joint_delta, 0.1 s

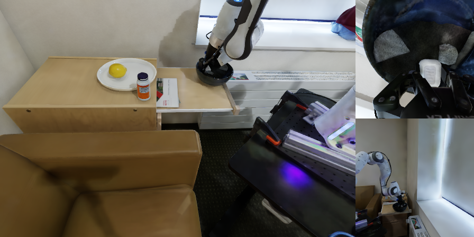R joints 8 41 -15 -130 -15 189 19, 575 -69 42, 31 -14 -94, 14 99 -10, 41. Camera 102 619 503, 48 -51 -71, -68 -73 6

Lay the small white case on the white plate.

R482404525465490421476460
